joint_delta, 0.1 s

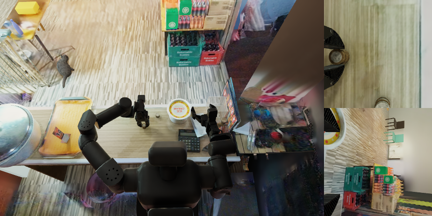R joints 2 -8 -13 -159 -20 78 2, 474 -236 207, 95 13 -28, 13 -99 0, 105. L joints -88 42 -97 -92 165 39 76, 436 145 35, 0 0 -100, -1 -100 0, 29. Camera -173 21 1274, 51 -1 -86, -4 -100 -2

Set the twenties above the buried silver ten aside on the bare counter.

L484497484503507501491488
